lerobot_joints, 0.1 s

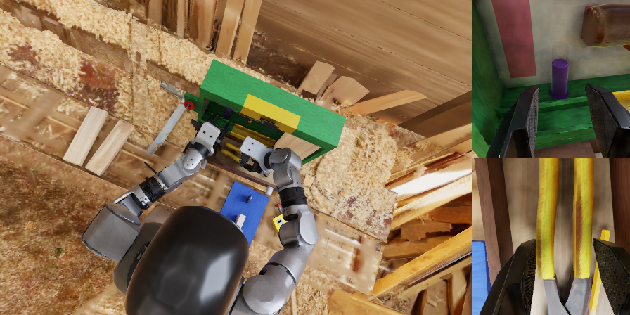R joints -64 -27 57 36 9 22 59, 321 -29 42, 1 46 -89, 100 2 2, 42. L joints -14 15 -21 0 -17 8 22, 369 94 103, 98 -6 -17, -6 -100 0, 35. Camera 71 32 857, 28 -3 -96, 46 -87 16
{"right_j1.pos": -64.2, "right_j2.pos": -26.5, "right_j3.pos": 57.1, "right_j4.pos": 35.6, "right_j5.pos": 9.0, "right_j6.pos": 22.4, "right_j7.pos": 59.1, "right_grip.pos": 52, "left_j1.pos": -14.5, "left_j2.pos": 15.0, "left_j3.pos": -21.4, "left_j4.pos": 0.0, "left_j5.pos": -17.3, "left_j6.pos": 8.0, "left_j7.pos": 21.5, "left_grip.pos": 43}

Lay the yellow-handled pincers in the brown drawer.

{"right_j1.pos": -63.4, "right_j2.pos": -25.3, "right_j3.pos": 57.7, "right_j4.pos": 38.1, "right_j5.pos": 8.4, "right_j6.pos": 20.6, "right_j7.pos": 58.5, "right_grip.pos": 0, "left_j1.pos": -14.5, "left_j2.pos": 15.0, "left_j3.pos": -21.4, "left_j4.pos": 0.0, "left_j5.pos": -17.3, "left_j6.pos": 8.0, "left_j7.pos": 21.5, "left_grip.pos": 42}
